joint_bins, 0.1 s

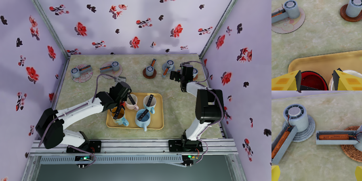R joints -1 99 54 8 4 5, 465 -324 107, 79 -8 -61, -12 -99 -3, 93. L joints -49 79 56 -25 -31 -27, 299 82 179, 75 -10 -65, -17 -99 -3, 41. Camera -168 2 960, 51 -1 -86, -1 -100 1

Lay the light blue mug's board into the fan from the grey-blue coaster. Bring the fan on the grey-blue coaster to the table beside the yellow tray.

129 134 139 122 127 127 255 122 135 138 121 127 123 113
